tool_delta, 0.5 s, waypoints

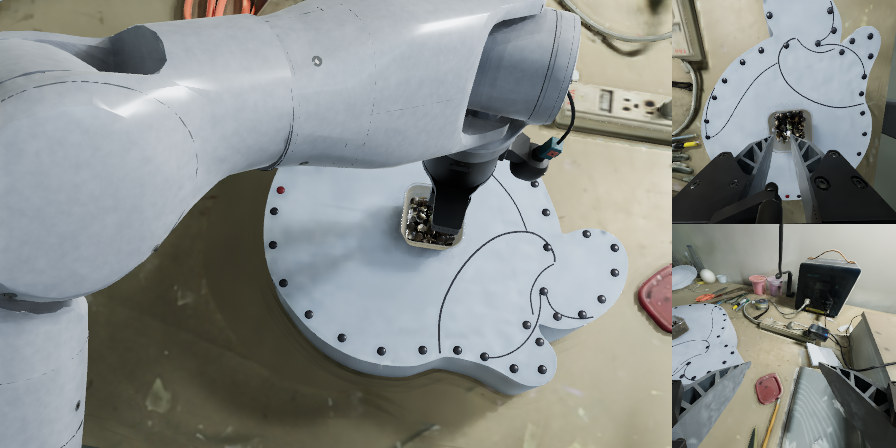R 451 642 164, -14 58 80, 98 -4 19, 82. L 105 684 261, -1 100 0, -22 -1 -98, 20. Camera 852, 0 95 32, 100 0 0

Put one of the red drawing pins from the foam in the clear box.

L382503524503497499501
